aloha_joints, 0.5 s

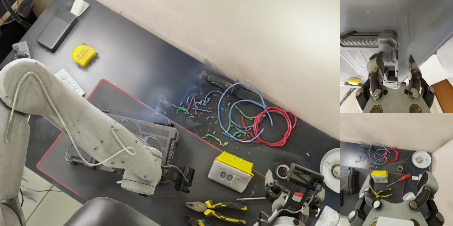R joints -70 -49 83 -136 -56 25 79, 452 -235 257, 80 13 -58, 17 -99 0, 121. L joints 160 66 -146 -118 -5 20 -56, 278 79 78, 4 -1 -100, -94 -34 -4, 60. Camera 201 -38 1208, 23 15 -96, 54 -84 0
[2.794, 1.150, -2.556, -2.068, -0.080, 0.342, -0.970, 0.50, -1.216, -0.858, 1.448, -2.370, -0.980, 0.441, 1.378, 1.00]

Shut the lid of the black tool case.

[2.776, 1.192, -2.502, -2.016, -0.146, 0.287, -0.917, 0.50, -1.216, -0.858, 1.448, -2.370, -0.980, 0.441, 1.378, 1.00]
